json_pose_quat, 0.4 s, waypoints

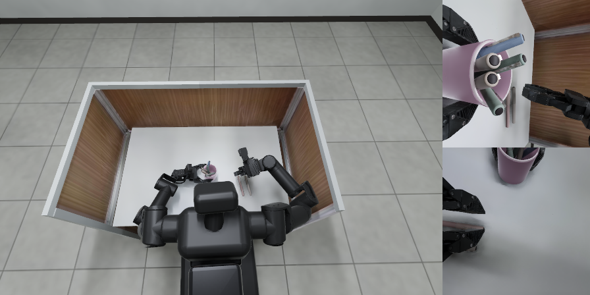R 386 -151 77, 20 26 -94, 34 -92 -18, 29. L 403 25 38, 16 -94 -31, -99 -17 0, 88. Camera -116 -19 1400, 46 -1 -89, -2 -100 0
{"right": {"position": [0.386, -0.151, 0.077], "rotation": [0.115, -0.973, -0.158, -0.123], "gripper": 0.029}, "left": {"position": [0.403, 0.025, 0.038], "rotation": [0.379, 0.619, -0.520, 0.450], "gripper": 0.088}}

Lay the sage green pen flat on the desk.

{"right": {"position": [0.376, -0.056, 0.135], "rotation": [0.210, -0.906, -0.225, -0.290], "gripper": 0.040}, "left": {"position": [0.404, 0.026, 0.038], "gripper": 0.080}}
